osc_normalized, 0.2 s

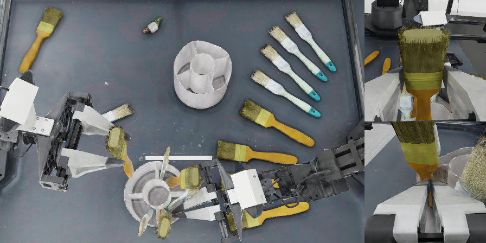R -119 2 112, -26 96 -13, 97 26 0, 0. L -28 98 253, -18 -98 -12, -97 16 17, 37. Camera -148 -4 822, 28 0 -96, -1 -100 0

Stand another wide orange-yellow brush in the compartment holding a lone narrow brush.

[0.000, 0.000, 0.000, 0.000, 0.000, 0.000, 1.00, -0.008, -0.034, 0.008, -0.032, 0.000, -0.028, 1.00]
